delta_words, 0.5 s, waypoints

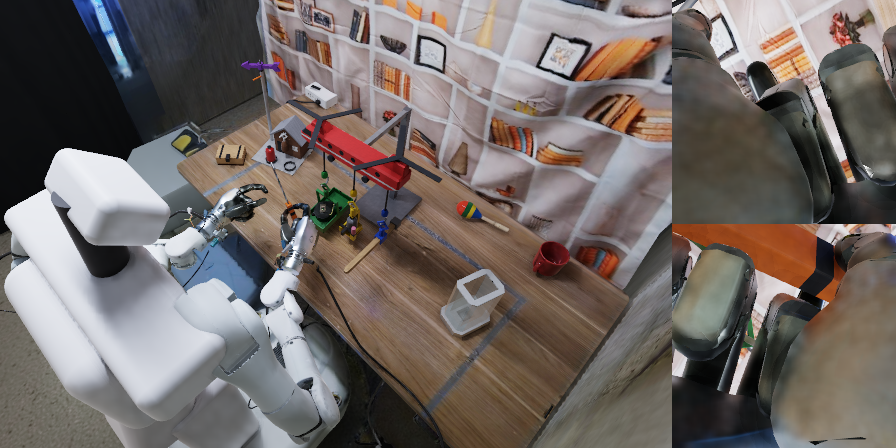R -141 1007 819, -44 19 88, -88 7 -46, 13, tips -39 -150 239, -39 -172 240, -18 -139 143, 9 -133 147, 29 -139 138. L -215 962 832, 99 -14 5, -1 26 97, 31, tips -14 154 232, -15 193 232, 1 151 133, 23 148 131, 42 154 122. Camera 1185, 0 80 60, 100 0 0

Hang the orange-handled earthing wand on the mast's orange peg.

R left 1 down 1 tipaway 0 close 13t500500500i500500500r500500500 L right 65 up 11 away 2 cw 1 close 2t500500500i500500500
